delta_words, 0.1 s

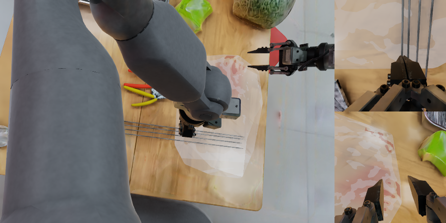R 432 744 371, -65 73 21, -16 -40 90, 36. L 254 836 185, 14 99 -2, -8 -1 -100, 2. Camera 848, 24 94 26, 97 -25 0

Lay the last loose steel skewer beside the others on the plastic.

R close 1 L right 0 tipaway 0 open 12
